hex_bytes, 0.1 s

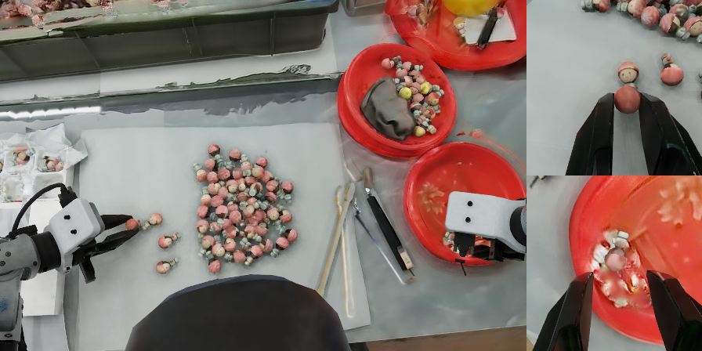R 298 630 105, -14 99 5, 27 -1 96, 36. L -194 644 123, 72 58 39, 47 0 -88, 16. Camera 675, 0 95 30, 100 0 0

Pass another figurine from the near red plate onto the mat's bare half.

8008008008008008008B77FC7FE803800800800FFF
